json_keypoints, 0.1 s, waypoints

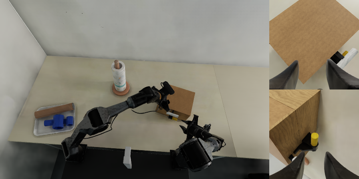R 187 -320 112, 58 43 -69, -82 24 -53, 28. L 298 -200 201, 30 -50 -81, -86 -52 0, 39. Camera -97 -41 1021, 48 2 -88, 6 -100 1
{"right": {"points": [117.9, -371.8, 194.8, 206.3, -325.5, 124.1, 167.6, -314.1, 99.1]}, "left": {"points": [261.9, -139.9, 299.1, 272.7, -214.7, 201.4, 323.1, -184.4, 201.4]}}

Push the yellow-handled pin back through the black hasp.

{"done": true}
